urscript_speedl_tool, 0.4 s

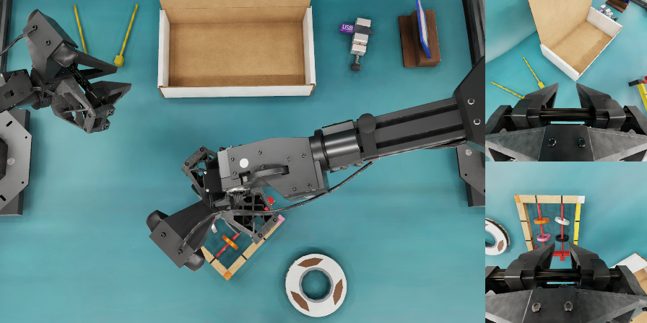R -24 694 80, -7 100 -7, -72 0 70, 26. L -206 667 280, 61 64 46, 66 -10 -74, 36. Camera 766, 0 98 21, 100 0 0

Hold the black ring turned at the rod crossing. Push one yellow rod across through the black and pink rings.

speedl(in_tool([0.001, 0.000, 0.001, 0.00, -0.01, 0.00]), a=5) # right
rq_move(152) # right
speedl(in_tool([-0.016, -0.081, 0.045, 0.57, 0.01, -0.47]), a=5) # left
rq_move(113) # left
